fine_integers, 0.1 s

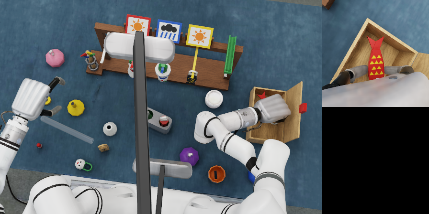R 378 -325 48, 28 -8 -96, 45 -87 21, 29, tips -2 93 126, -16 119 151, -14 79 81, -30 80 71, -46 83 61. L 298 327 240, 33 -59 -73, 87 -11 48, 62, tips 3 79 136, 19 135 150, 18 80 81, 34 81 71, 54 79 71. Camera -4 -1 1354, 26 3 -97, 11 -99 0
37771,-32502,4846,28703,7396,3804,2894,-153,9328,12589,-1606,11856,15107,-1394,7924,8087,-3039,7980,7074,-4590,8304,6115,29760,32714,23974,19170,14405,-1249,6212,286,7882,13610,1874,13522,15014,1792,7976,8149,3352,8080,7058,5437,7913,7075

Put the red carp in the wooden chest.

37787,-32579,4149,28583,7411,3942,0,-155,9320,12602,-1608,11826,15099,-1393,7925,8085,-3039,7980,7074,-4590,8304,6115,29760,32714,23974,19172,14399,-1249,6055,290,7862,13625,1865,13582,15017,1792,7976,8149,3352,8080,7058,5437,7912,7075
